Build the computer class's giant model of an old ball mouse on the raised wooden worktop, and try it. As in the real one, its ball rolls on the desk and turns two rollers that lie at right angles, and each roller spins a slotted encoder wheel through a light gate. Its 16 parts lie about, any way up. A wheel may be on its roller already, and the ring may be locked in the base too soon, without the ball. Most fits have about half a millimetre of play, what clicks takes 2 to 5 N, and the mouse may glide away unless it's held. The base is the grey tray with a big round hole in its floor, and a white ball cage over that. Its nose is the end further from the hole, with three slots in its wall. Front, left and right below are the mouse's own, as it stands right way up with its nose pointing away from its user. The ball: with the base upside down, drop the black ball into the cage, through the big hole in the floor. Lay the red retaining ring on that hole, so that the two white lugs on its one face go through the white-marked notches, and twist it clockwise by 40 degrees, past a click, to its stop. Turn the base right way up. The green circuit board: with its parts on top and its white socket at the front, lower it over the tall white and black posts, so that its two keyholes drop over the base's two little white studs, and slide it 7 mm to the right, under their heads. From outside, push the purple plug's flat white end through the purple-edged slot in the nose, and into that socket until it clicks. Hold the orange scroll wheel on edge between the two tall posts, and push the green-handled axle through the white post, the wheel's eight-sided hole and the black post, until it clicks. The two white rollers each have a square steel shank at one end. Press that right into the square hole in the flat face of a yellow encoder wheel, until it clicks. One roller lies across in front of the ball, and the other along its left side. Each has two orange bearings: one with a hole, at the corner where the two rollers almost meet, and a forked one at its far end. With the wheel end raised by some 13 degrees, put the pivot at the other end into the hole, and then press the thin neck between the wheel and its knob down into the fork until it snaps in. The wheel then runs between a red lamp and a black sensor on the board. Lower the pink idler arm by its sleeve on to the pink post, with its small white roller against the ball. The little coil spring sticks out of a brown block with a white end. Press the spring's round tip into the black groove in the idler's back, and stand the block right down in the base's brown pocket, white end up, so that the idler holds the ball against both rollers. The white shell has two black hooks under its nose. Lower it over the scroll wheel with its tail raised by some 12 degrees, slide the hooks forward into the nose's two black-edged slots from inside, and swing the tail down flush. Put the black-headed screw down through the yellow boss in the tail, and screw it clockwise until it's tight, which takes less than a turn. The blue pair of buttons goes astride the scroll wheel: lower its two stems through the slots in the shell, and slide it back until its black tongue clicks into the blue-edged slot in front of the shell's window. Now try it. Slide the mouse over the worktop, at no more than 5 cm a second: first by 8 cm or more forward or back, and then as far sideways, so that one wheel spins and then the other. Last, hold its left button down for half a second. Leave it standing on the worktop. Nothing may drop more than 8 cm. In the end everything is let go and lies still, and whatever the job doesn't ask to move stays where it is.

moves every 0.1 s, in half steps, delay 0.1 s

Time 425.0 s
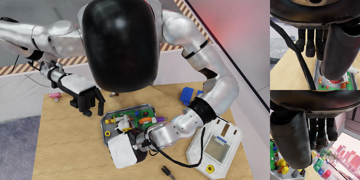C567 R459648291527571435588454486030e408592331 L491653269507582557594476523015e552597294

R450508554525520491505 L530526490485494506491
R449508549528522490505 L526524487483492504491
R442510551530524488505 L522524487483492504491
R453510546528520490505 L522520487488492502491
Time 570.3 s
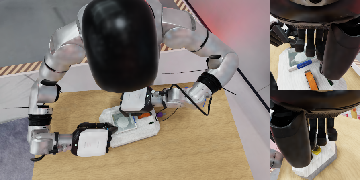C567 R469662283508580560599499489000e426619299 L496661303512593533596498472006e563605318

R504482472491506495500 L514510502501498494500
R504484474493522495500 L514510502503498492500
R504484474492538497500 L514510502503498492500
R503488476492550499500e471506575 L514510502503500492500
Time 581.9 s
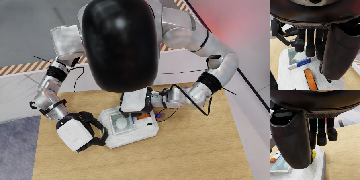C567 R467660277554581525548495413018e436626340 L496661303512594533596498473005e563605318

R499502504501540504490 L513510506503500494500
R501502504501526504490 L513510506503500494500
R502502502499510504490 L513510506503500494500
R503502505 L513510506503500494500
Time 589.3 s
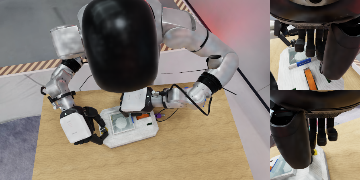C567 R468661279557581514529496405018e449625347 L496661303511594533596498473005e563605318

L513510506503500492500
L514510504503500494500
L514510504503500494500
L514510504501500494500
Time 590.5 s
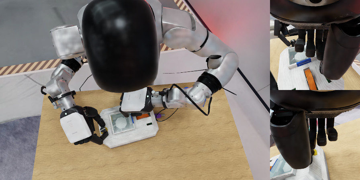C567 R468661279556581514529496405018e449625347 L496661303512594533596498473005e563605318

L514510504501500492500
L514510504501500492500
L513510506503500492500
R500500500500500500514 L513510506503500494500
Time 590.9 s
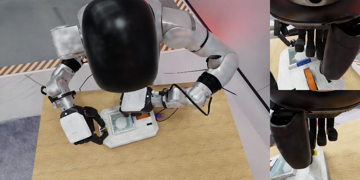C567 R468661279556581514529496405018e449625347 L496661303512594533596498473005e563605318

L514510504503500494500
L514510504503498494500
R502500500500500498493 L513510506503498494500
R509500505500496498492 L514510504503500494500
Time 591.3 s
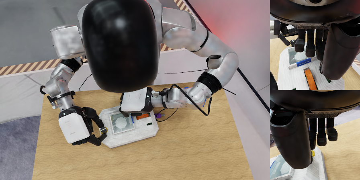C567 R467661278556582512527496404020e449625348 L496661303512594533596498473005e563605318

R509500505 L514510504501500494500
R509500505 L513510506503500494500
R507500505 L514510504501500492500
R505500505 L513510506503500492500
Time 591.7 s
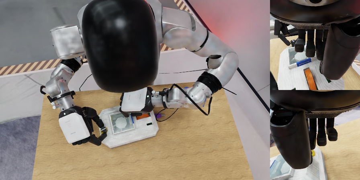C567 R467661278556582512528496404019e449625348 L496661303511594533596498473005e563605318

R506500503 L513510506503500492500
R504500503500498498526 L514510504503500494500
R504500503500498498526 L514510504501500494500
R500500500500500500514 L514510504503500494500
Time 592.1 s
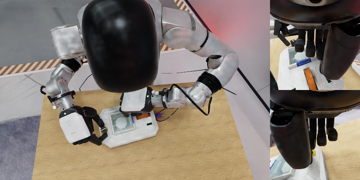C567 R467661278557581513528495404027e449625348 L496661303512594533596498473005e563605318

R498502500502502502506 L512510504503500494500
R496502499502502502505 L512510504503500494500
R496502499502502502505 L514510504503500494500
L514510504503498494500
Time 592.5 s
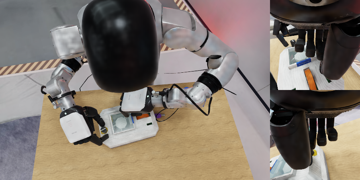C567 R468661278557581513529495404032e449625348 L496661303512594533596498473005e563605318

R494484499500496500500 L512510504501498494500
R492468499498492500500 L512510504501498492500
R494464497498478500500 L512510504501500492500
R499472494496470497500 L512510504503500494500
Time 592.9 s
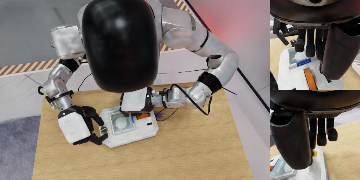C567 R467658279555582516533496406032e445625346 L496661303512594533596497473005e563605318

R499484496498462498500 L514510504503500494500
R502488498501462494500 L512510504503500494500
R502490498499460496500 L514510504503500494500
R504492499499460496500 L512510504503500494500
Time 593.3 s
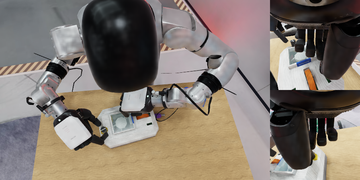C567 R467656278549582528554496416032e434625339 L496661303512594533596498473005e563605318

R502494498499460496496 L512510504503498494500
R500496498499460496500 L514510504503498494500
R500498498499460496500 L512510504503498494500
R501498496499460496500 L512510504501500494500
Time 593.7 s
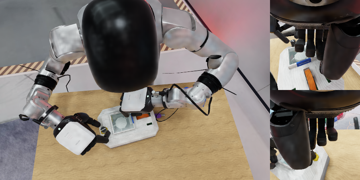C567 R467656279541582540574496433032e427624328 L496661303512593534596498473005e563605318

R501502494499466496500 L512510504501500494500
R499506494499474496500 L512510504501500494500
R499510496499486496500 L512510504503500494500
R497510494 L514510504503498494500
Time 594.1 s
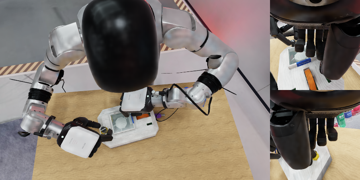C567 R468658279532581549586496450032e424623318 L496661303512594533596498473005e563605318

R497508490 L514510504503498494500
R498508486 L512510504503498494500
R498502486496504497500 L512510504503500492500
R500500488 L512510504503500492500
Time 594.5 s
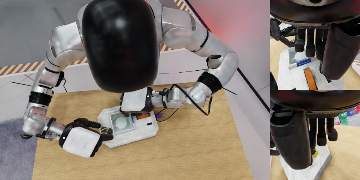C567 R468660280531581550588496452032e424623316 L496661303512594533596498473005e563605318

R500498488498504500469 L512510504503500494500
R500496488496504499469 L512510504503498494500
R498494486496504497488 L514510504501498494500
R498492486496504497488 L514510504501498494500
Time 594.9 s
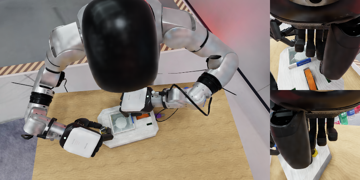C567 R468661280531581550588496452019e425623316 L496661303512593534596498473005e563605318

R498492488496504497488 L512510504501500494500
R497494490496518499490 L514510504503500494500
R497496492498532500490 L514510504503500494500
R495496489498542502490 L512510504503500494500
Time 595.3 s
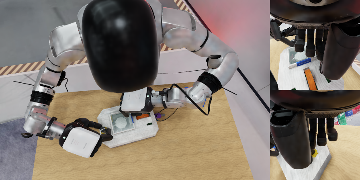C567 R468661280534581548585496447018e426624319 L496661303512594533596498473005e563605318

R495496491498542502490 L514510504503500494500
R495498493498542502490 L514510504501500494500
R493498493495542503490 L514510504501500494500
R493498493497542504490 L514510504501500492500
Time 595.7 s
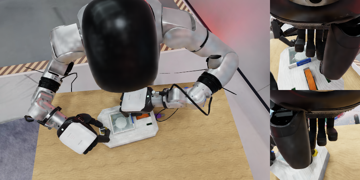C567 R468661280546580538569496428018e431626330 L496661303511594534596498473005e563605318

R493498493497542504490 L514510504503500492500
R493498493497544504490 L514510504503500492500
R493498493498544502490 L514510504503500492500
R495498491500546502490 L514510504501498492500
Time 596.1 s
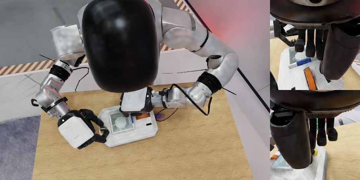C567 R468661280552581526550496413019e440627341 L496661303512594533596498473005e563605318

R495500493500544500490 L514510504501498494500
R495500493500532500490 L514510504503500494500
R495500493500514502490 L514510504503500494500
R495500495 L513510506503500494500
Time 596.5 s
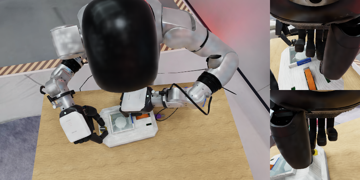C567 R468661280557581515530496405019e450626347 L496661303512594533596497473005e563605318

R495500495 L514510504503500494500
R495500495 L514510504503500494500
R495500495 L514510504503500494500
R495500495 L514510504501500492500
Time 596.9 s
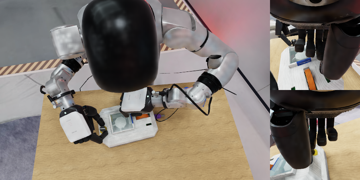C567 R468661279556581514530496405019e450626347 L496661303511594534596498473005e563605318

R495500495 L514510504501500492500
R495500495 L514510504501500492500
R495500495 L514510504503500494500
R495500495 L514510504503500494500
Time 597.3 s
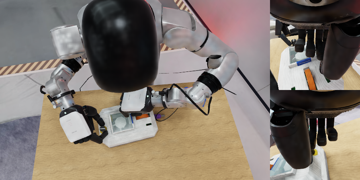C567 R468661279556581514530496405019e450626347 L496661303512594533596498473005e563605318

R495500495 L513510506503500494500
R495500495 L514510504503500494500
R495500495 L514510504501500494500
R498500498 L513510506503500492500
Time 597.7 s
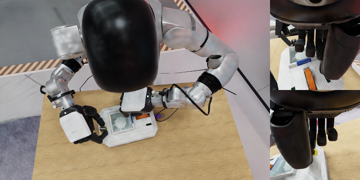C567 R468661279556581514530496405019e450626347 L496661303511594534596498473005e563605318

R500500500498500500490 L514510504501500492500
R500500500498500500514 L513510506503500492500
L514510504503500494500
L514510504503500494500
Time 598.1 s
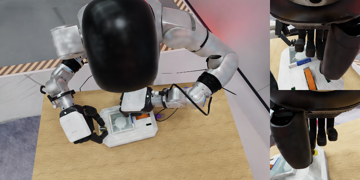C567 R468661280556581514530495405019e450626347 L496661303512594533596498473005e563605318

R500500498500502500492 L514510504503500494500
R500500498500502500492 L514510504501500494500
L514510504501500494500
L514510504501500494500
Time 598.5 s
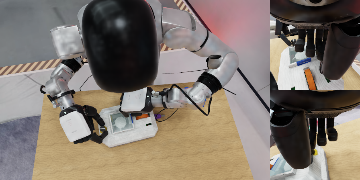C567 R468661280557581514530495405020e450625347 L496661303511594533596498473005e563605318

L514510504503500492500
L514510504503500492500
R500500500500500500526 L513510506503500492500
R500500498500500500526 L514510504503498494500
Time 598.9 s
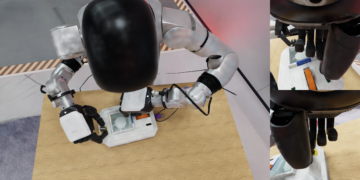C567 R468661279557581514530495405021e450625347 L496661303512594533596498473005e563605318

R500500500500500500513 L514510504501498492500
R507500507502496498505 L514510504501498494500
R509500507500496498505 L514510504503500494500
R507498505500496498505 L514510504503500494500
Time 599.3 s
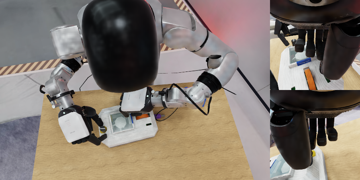C567 R466661279556582512528495404032e449625347 L496661303512594533596497473005e563605318

R504482503500492498505 L513510506503500494500
R496466501500488500505 L514510504503500494500
R494468497500476500500 L514510504503500494500
R497476495498468498500 L514510504503500494500
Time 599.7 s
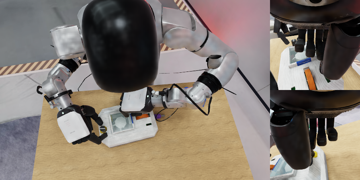C567 R467658279555582516534495406032e446626346 L496661303511594533596498473005e563605318

R498490498500462498500 L514510504501500492500
R500494502501460496500 L514510504501500492500
R502496502500458498500 L514510504501500492500
R502496500502458498500 L514510504503500494500
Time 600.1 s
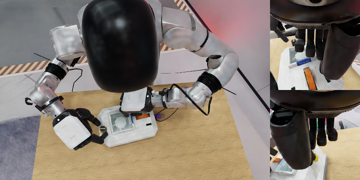C567 R466656279549582529556495417032e434626338 L496661303512594533596498473005e563605318

R500496500500458498500 L514510504503500494500
R498496500500458498500 L514510504503500494500
R498498500500458498496 L514510504503500494500
R498500498500458498500 L514510504503500494500
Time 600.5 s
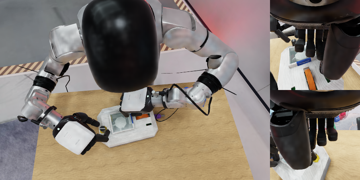C567 R467655279540582541577495436032e426624326 L496661303512594533596498473005e563605318

R498500498500460498500 L514510504503500492500
R496502497500460498500 L514510504501500492500
R497502495500460498500 L514510504501498492500
R497502495500458498500 L514510504501498494500
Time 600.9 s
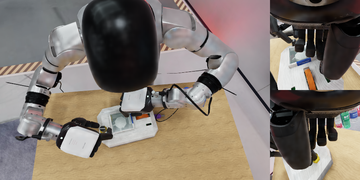C567 R467656279527582551591495459032e423621313 L496661303512593533596498473005e563605318

R496506497502464498500 L514510504503500494500
R496512497502472500500 L514510504503500494500
R494514497500486500500e503482464 L514510504503500494500
R493514493e499486480 L512510504503500494500
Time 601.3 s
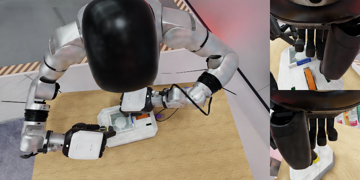C567 R468657280516581556598495480032e425619302 L496661303512594533596498473005e563605318

R497516494 L514510504503500494500
R500514488 L514510504503500494500
R500508486 L514510504501498492500
R498506488 L512510504501498492500
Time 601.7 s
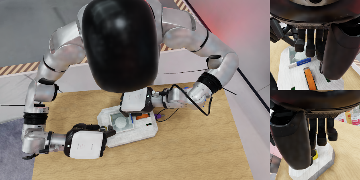C567 R467660280515581556598494482031e425618300 L496661303512594533596498473005e563605318

R497504490 L512510504501500494500
R497502490500504502469 L511510506503500494500
R497502490500502502469 L511510506503500494500
R498498488498504502488 L512510504503500494500
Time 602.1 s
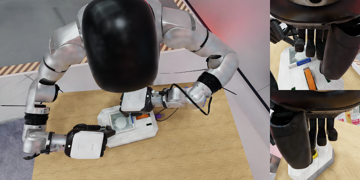C567 R467660280515581557598494482018e425618300 L496661303512594533596497473005e563605318

R497498490498504502488 L512510504503500494500
R497498490498504502488 L511510506503500494500
R495500491498518502490 L512510504503498494500
R495500491500532502490 L512510504503498494500
